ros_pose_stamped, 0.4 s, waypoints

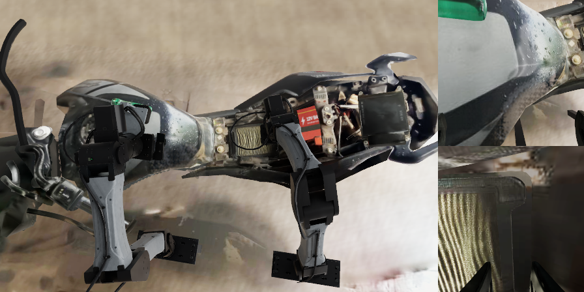R 421 -89 773, 20 3 -98, 16 -99 0, 30. L 270 268 1051, 46 -1 -89, -1 -100 0, 98. Camera 30 -32 1821, 30 12 -95, 14 -99 -8
right_pose: {position: {x: 0.4215, y: -0.0886, z: 0.7735}, orientation: {x: -0.992, y: -0.079, z: -0.102, w: 0.008}}
right_gripper: {position: 0.0299}
left_pose: {position: {x: 0.2698, y: 0.2677, z: 1.0509}, orientation: {x: 0.971, y: -0.006, z: 0.239, w: 0.002}}
left_gripper: {position: 0.0982}

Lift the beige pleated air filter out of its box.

right_pose: {position: {x: 0.4248, y: -0.0792, z: 0.7481}, orientation: {x: -0.992, y: -0.086, z: -0.088, w: 0.010}}
right_gripper: {position: 0.0295}
left_pose: {position: {x: 0.2700, y: 0.2677, z: 1.0512}, orientation: {x: 0.971, y: -0.006, z: 0.239, w: 0.002}}
